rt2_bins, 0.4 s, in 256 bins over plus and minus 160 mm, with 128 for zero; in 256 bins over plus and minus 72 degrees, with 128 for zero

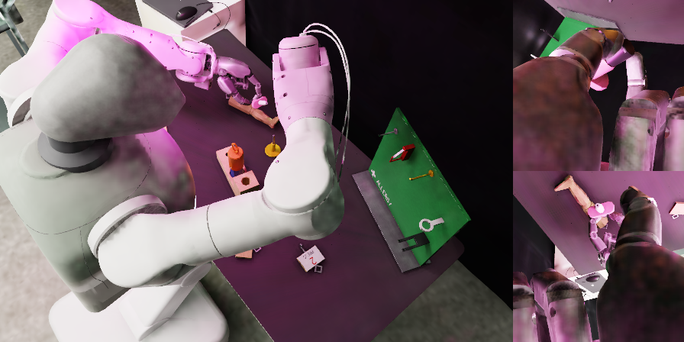R 525 -23 348, 5 -1 -100, -89 -45 -4, 94, tips -62 -44 199, -62 -157 197, -26 -78 97, -6 -81 91, 13 -87 80. L 511 123 157, -1 -64 -77, 100 1 -3, 12, tips -46 88 189, -47 109 191, -28 80 95, -8 83 91, 11 89 81. Camera -20 -527 1156, 33 39 -86, 77 -64 0

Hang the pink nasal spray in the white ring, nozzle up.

0 128 128 128 128 128 128 0 128 128 128 128 128 128 128 128 128 128 128 128 128 128 128 132 50 189 93 141 128 255 128 128 128 128 128 128 128 128 128 128 128 128 128 128 128
